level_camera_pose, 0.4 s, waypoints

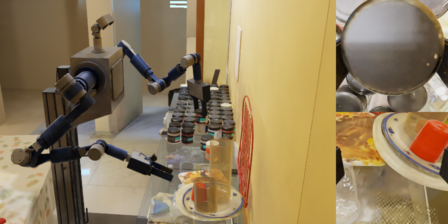R 5 755 1322, 92 38 -10, 1 -27 -96, 86. L 178 686 1877, 11 99 6, 48 0 -88, 68. Camera 836, 0 34 94, 100 0 0
R501689581592538490501473404086 L544671719511599506548500412068

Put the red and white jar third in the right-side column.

R501689581592538490501474404086 L544684719511599506546500411050
